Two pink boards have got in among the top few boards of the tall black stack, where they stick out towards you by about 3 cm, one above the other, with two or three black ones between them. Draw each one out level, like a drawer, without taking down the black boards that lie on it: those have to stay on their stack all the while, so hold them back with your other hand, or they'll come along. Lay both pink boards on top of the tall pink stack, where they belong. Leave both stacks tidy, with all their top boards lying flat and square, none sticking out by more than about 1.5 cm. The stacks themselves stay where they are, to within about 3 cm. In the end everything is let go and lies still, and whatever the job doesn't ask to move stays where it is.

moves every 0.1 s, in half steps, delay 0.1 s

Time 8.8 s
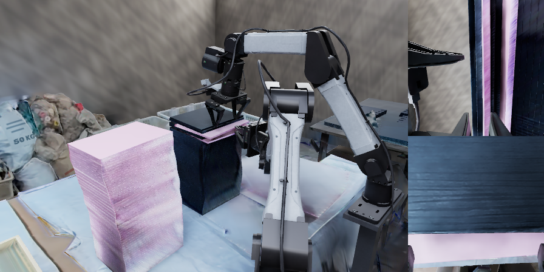C520 R514580498489598517571496570098 L524585493445493583497600506017

R511520503495500499500 L481508500
R505512501 L490504499
R502504499
hold
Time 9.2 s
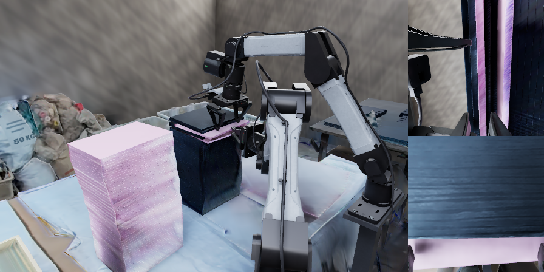C520 R516583498490599514572497569098 L521586493443494582497600505017

hold
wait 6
L497500502
L494500506503500501500
R500500500 L491500508
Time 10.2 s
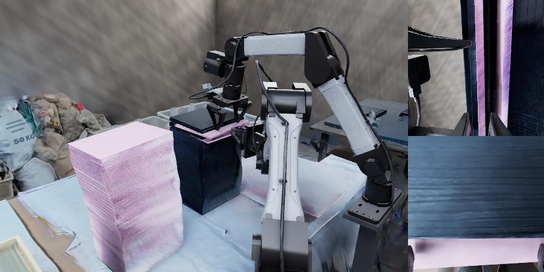C520 R515583498490599514572498570098 L521586493443494582497600505017

L487498510
R500502500 L486492511
L487488513
R500502500 L488490514
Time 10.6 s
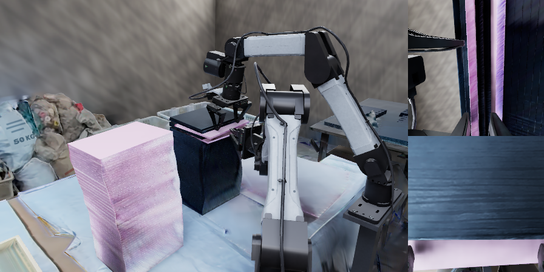C520 R515583498490599514572498570098 L519587494443494582497600505017

R500504500 L488492514
L485496514
R500502500 L485496514
R498502501 L485496514
